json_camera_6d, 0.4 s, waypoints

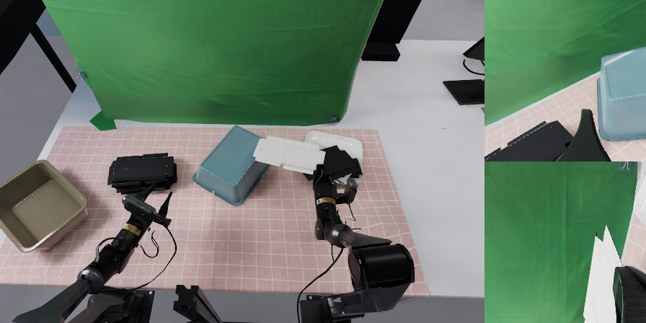R 254 22 901, 8 -76 65, 10 65 75, 0. L -243 91 828, 36 -70 62, 87 50 5, 49. Camera 941, 0 -56 -83
{"right": {"position": [0.254, 0.022, 0.901], "rotation": [0.992, -0.010, -0.127, 0.103, 0.652, 0.751], "gripper": 0.000}, "left": {"position": [-0.243, 0.091, 0.828], "rotation": [0.343, -0.514, -0.786, 0.867, 0.495, 0.055], "gripper": 0.049}}

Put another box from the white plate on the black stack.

{"right": {"position": [0.146, 0.039, 0.880], "rotation": [0.998, -0.055, -0.033, 0.063, 0.724, 0.687], "gripper": 0.000}, "left": {"position": [-0.135, 0.085, 0.830], "rotation": [-0.443, -0.738, -0.509, 0.787, -0.048, -0.615], "gripper": 0.049}}
